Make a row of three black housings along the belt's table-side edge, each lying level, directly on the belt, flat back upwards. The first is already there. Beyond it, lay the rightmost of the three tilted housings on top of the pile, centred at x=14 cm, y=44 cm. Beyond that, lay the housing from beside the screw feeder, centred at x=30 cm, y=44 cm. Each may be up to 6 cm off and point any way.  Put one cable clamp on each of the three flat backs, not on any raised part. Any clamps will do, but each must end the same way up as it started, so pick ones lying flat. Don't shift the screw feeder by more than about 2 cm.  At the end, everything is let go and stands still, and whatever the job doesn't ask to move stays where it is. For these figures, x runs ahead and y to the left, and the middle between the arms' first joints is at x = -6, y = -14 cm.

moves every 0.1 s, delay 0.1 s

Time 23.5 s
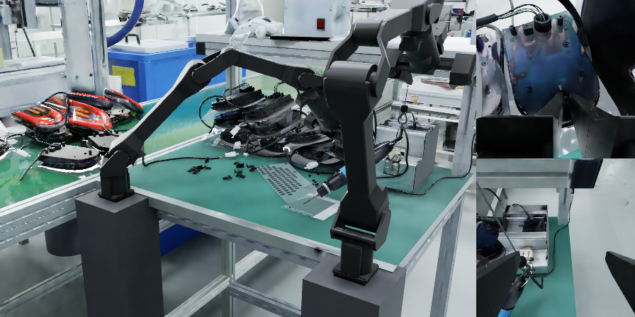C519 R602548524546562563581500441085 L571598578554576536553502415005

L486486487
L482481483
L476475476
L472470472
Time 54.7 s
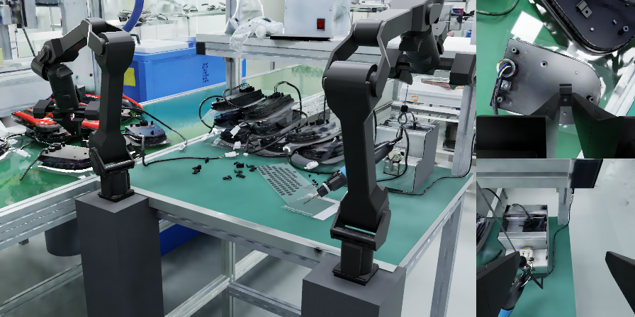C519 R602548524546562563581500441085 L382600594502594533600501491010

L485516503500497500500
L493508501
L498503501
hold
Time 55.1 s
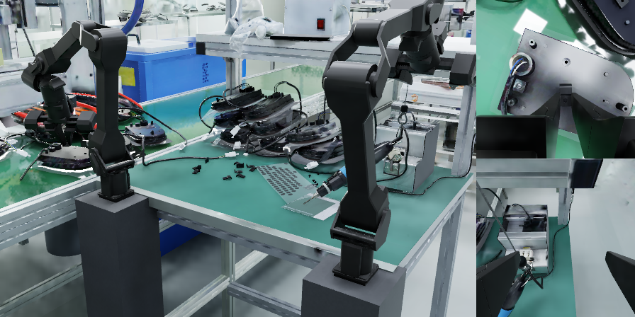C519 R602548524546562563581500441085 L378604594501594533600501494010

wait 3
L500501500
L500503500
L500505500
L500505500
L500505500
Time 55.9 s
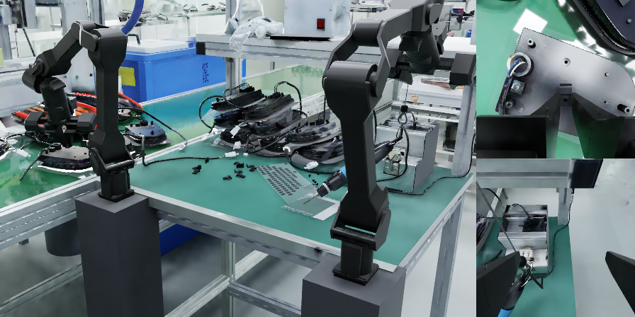C519 R602548524546562563581500441085 L378605594501594533600501494010

L500504499
L500504499
L500504500
L500505500
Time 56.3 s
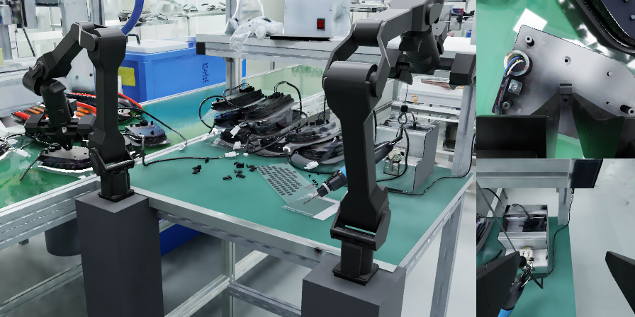C519 R602548524546562563581500441085 L378607594501594533600501494010

L501505500
L501505500
L500503500
L500504500
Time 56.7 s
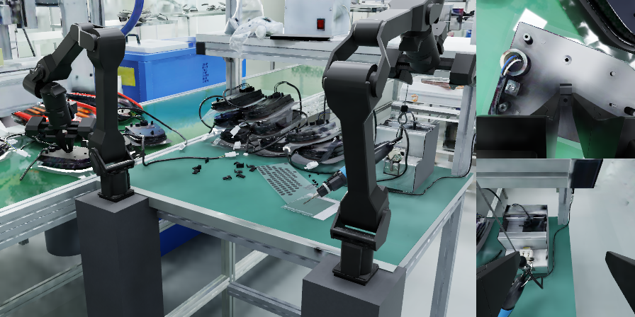C519 R602548524546562563581500441085 L378609594501594533600501494010

L500504500
L500500500
L500500500
hold
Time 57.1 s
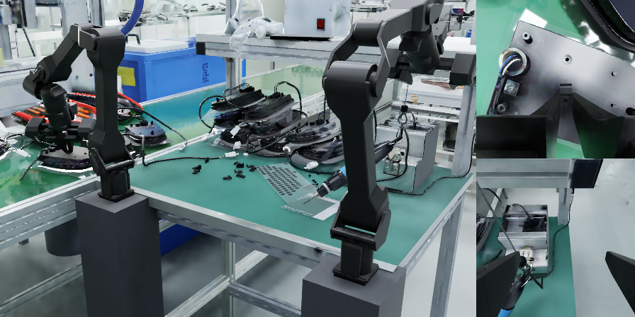C519 R602548524546562563581500441085 L378609594502594534600500494010

hold
L500500500500500500512
L500498500500500500512
L500499500500500500508
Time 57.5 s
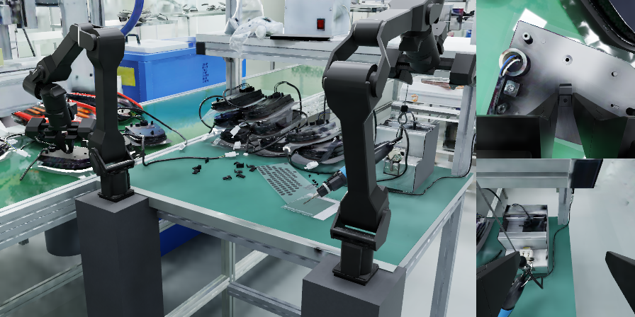C519 R602548524546562563581500441085 L378609594502594534600500494024

hold
hold
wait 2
L500492499
L500484498
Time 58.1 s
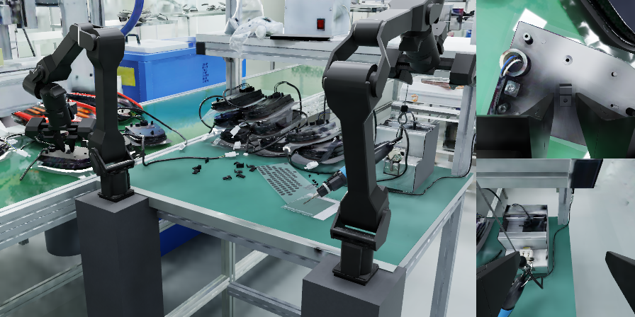C519 R602548524546562563581500441085 L378607594502594533600500494021

L501470498
L502460497500501500500
L519465494500504500500
L536475490500506500500
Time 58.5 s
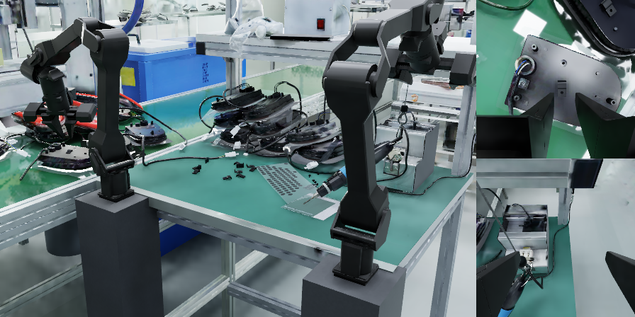C519 R602548524546562563581500441085 L380595593502594534600501492021

L550491489500507500500
L553500489500506500500
L554505489500507499500
L553504489500507499500
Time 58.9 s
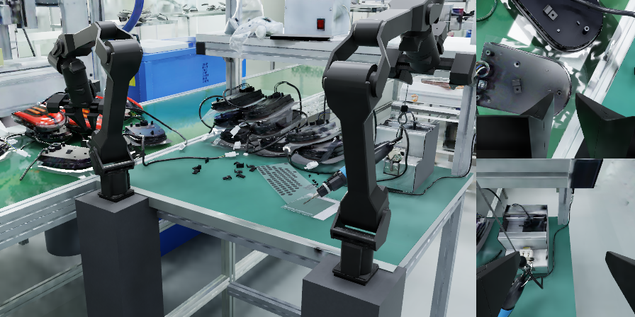C519 R602548524546562563581500441085 L401593590505594533598501482021

L553504489500507500500
L553504489500506500500
L554504489500506500500
L554504489500507500500
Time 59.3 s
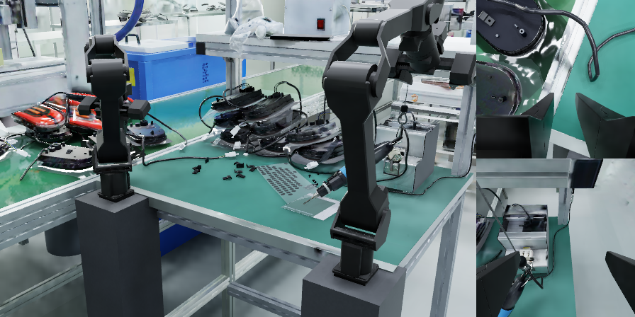C519 R602548524546562563581500441085 L423594586509594533596501473021

L553504489500507500500
L553504490500506499500
L553505490500506499500
L553507489500506500500
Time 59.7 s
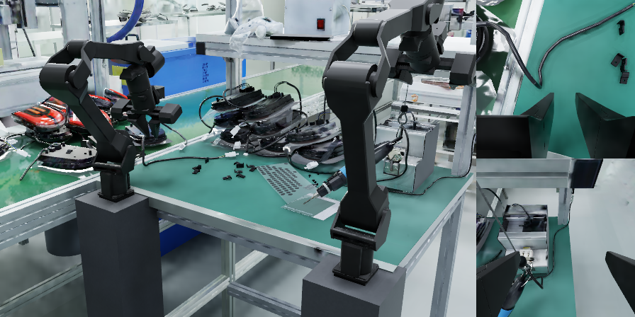C519 R602548524546562563581500441085 L445596583512594532593500464021

L550515490500506500500
L549521490500506500500
L538529492500505500500
L528533494500504500500
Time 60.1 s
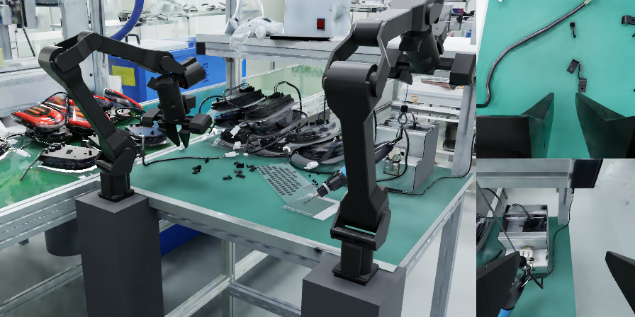C519 R602548524546562563581500441085 L465603580515594532590501456021

L517527497
L512518498
L506508499
L502503499
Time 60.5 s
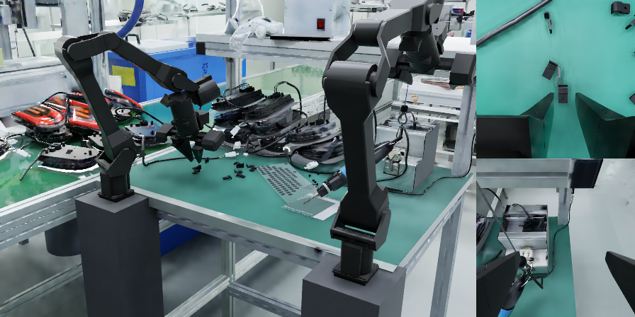C519 R602548524546562563581500441085 L470612579515594531589501454021

hold
hold
L499502500498501501500
L499504501497500502500
L499505500496500502500
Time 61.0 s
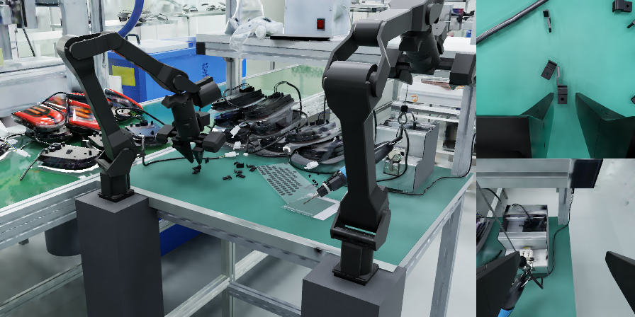C519 R602548524546562563581500441085 L469612579514595529589501455021

L500505500496500503500
L500503500497500502500
L500503500498500501500
L500503500497500501500
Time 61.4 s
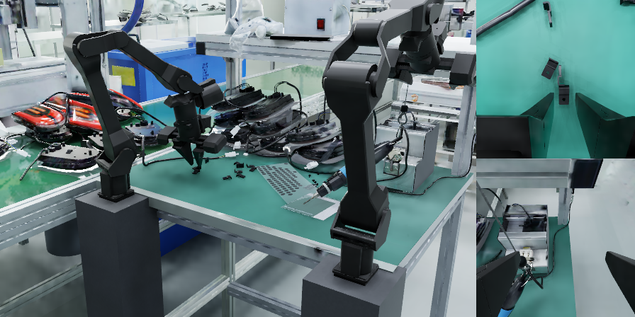C519 R602548524546562563581500441085 L469614579511596526589501455021

L500504500497500502500
L500505500497500502500
L500503500
L500503500
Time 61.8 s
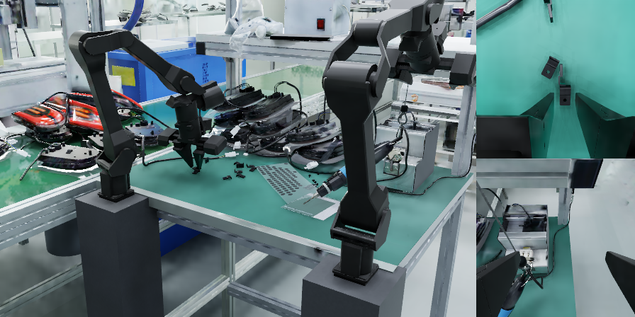C519 R602548524546562563581500441085 L469616579509597522590502455021

L501504500
L500505499
L500505499
L500503500
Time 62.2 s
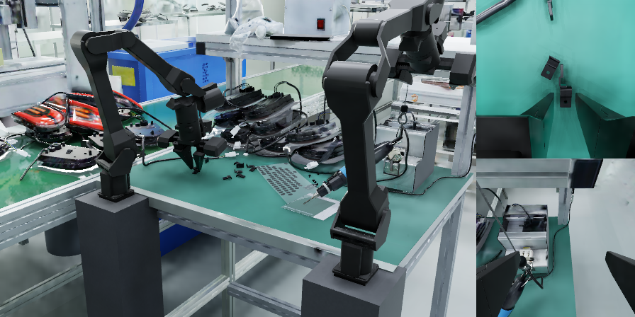C519 R602548524546562563581500441085 L469617579509597522589501455021

L500503500
L500504499
L499503499
L500503500
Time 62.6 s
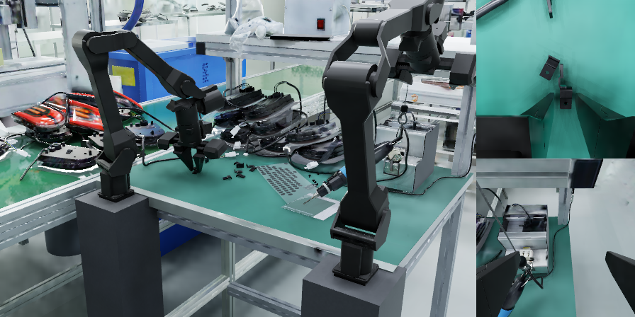C519 R602548524546562563581500441085 L469618579509597522589501455021

L500504500
L500503500
L500500500
hold
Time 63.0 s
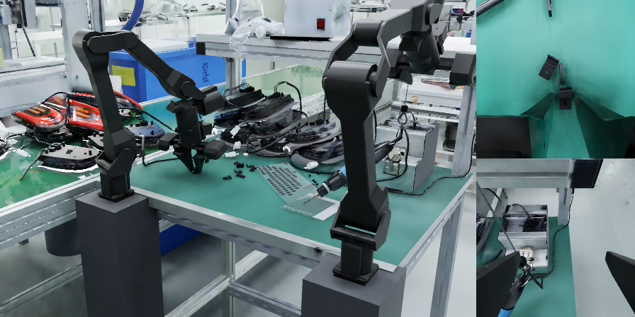C519 R602548524546562563581500441085 L469619579510597522589501455021

hold
hold
L500499500500500500495
L500498500500500500495
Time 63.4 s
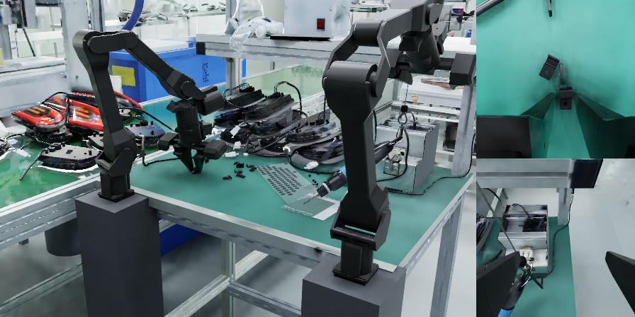C519 R602548524546562563581500441085 L469619579509597521589501455020

L501498500501500500489
L500499500500500500494
hold
hold
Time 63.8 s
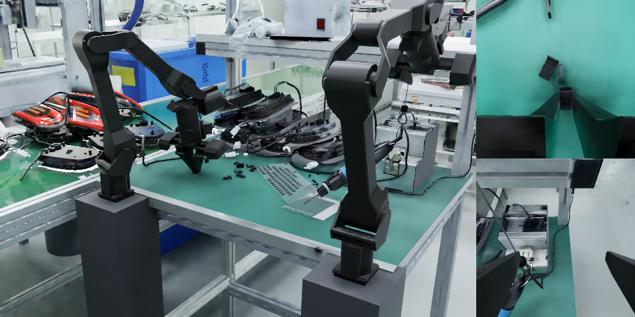C519 R602548524546562563581500441085 L469618580509597522590501456010

L500484500
L500469500
L501477500
L500493499
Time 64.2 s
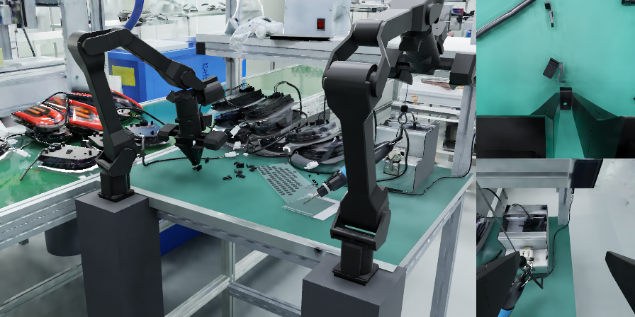C519 R602548524546562563581500441085 L469610579509597522590501455010

hold
hold
hold
L496495505501498500500
L493490510501497500500
